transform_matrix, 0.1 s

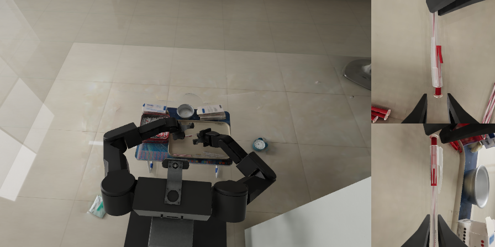R 472 -95 59, 51 58 -64, 68 19 71, 8. L 451 6 63, 9 -32 -94, -97 -25 0, 22. Camera -180 -43 1248, 52 2 -85, 7 -100 1
right matrix: -0.529 0.682 0.505 0.472 0.795 0.189 0.577 -0.095 0.297 0.707 -0.642 0.059; gripper: 0.008
left matrix: 0.234 -0.968 0.087 0.451 -0.912 -0.250 -0.325 0.006 0.336 -0.004 -0.942 0.063; gripper: 0.022

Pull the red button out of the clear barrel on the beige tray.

right gripper: 0.005
left matrix: 0.231 -0.969 0.086 0.451 -0.912 -0.246 -0.328 0.003 0.339 -0.003 -0.941 0.058
